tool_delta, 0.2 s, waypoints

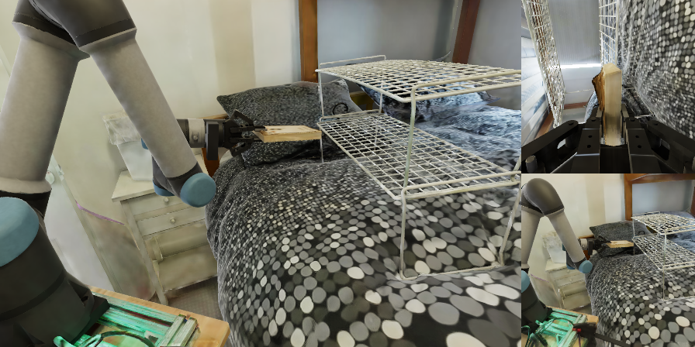R -28 215 729, 92 20 32, -21 98 -2, 16. Camera 424, -5 42 91, 99 12 0

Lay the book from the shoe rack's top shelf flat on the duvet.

R498563509504498499484
